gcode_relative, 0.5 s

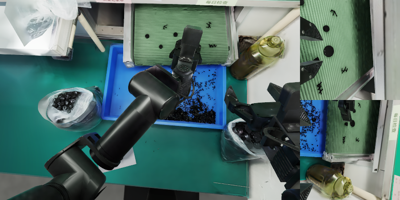R 318 -233 299, 78 1 -62, 9 -99 10, 103. L 497 -66 216, 80 -16 -57, -19 -98 1, 41. Camera 159 20 791, 19 8 -98, 7 -100 -7

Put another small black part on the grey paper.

T2 G91 G1 X1.0 Y0.0 Z0.0 A0.0 B-0.1 C0.0 S42.7
